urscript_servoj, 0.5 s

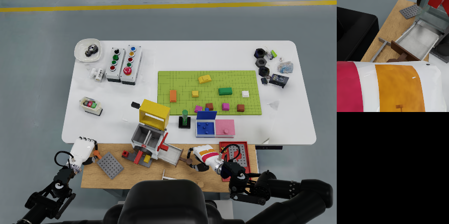R joints 47 -48 -3 120 -85 -21 -27, 292 -95 92, -20 79 -58, 95 30 8, 25, tips -71 112 181, -80 167 200, -69 120 145, -87 120 134, -108 124 127. L joints 7 52 -54 -94 126 15 8, 344 323 19, 10 -41 -90, 99 -1 11, 23, tips -1 142 170, 5 190 183, 17 144 132, 32 153 122, 53 161 116. Camera 19 -29 1207, 41 2 -91, 2 -100 -2
servoj([0.8120, -0.8401, -0.0490, 2.0889, -1.4752, -0.3687, -0.4771]) # right
rq_move(187) # right
set_thumb([-0.071, 0.112, 0.181]) # right
set_index([-0.080, 0.167, 0.200]) # right
set_middle([-0.069, 0.120, 0.145]) # right
set_ring([-0.087, 0.120, 0.134]) # right
set_little([-0.108, 0.124, 0.127]) # right
servoj([0.1226, 0.9150, -0.9391, -1.6425, 2.1989, 0.2674, 0.1392]) # left
rq_move(192) # left
set_thumb([-0.001, 0.142, 0.170]) # left
set_index([0.005, 0.190, 0.183]) # left
set_middle([0.017, 0.144, 0.132]) # left
set_ring([0.032, 0.153, 0.122]) # left
set_little([0.053, 0.161, 0.116]) # left

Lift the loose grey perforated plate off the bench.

servoj([0.8748, -0.6671, -0.0122, 1.9846, -1.4212, -0.3163, -0.5269]) # right
rq_move(224) # right
rq_move(224) # left
